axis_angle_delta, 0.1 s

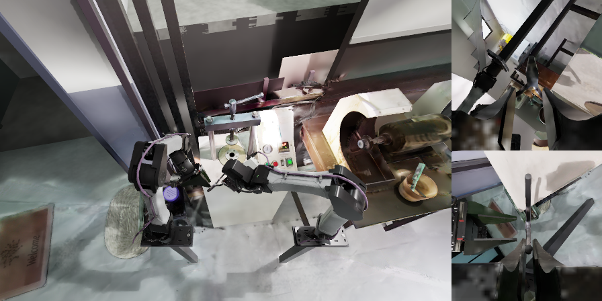R 196 73 104, 53 36 -77, -42 -67 -61, 7. L 206 153 65, -49 -49 -72, 82 2 -57, 33. Camera -193 48 959, 53 2 -84, 1 -100 -2

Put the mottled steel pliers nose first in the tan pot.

right position: -2.7 -5.8 -0.1; rotation: -0.53 0.56 0.64 13.0; gripper: 0.0
left position: 1.2 2.6 2.9; rotation: 0.32 -0.53 -0.78 2.1; gripper: 3.3
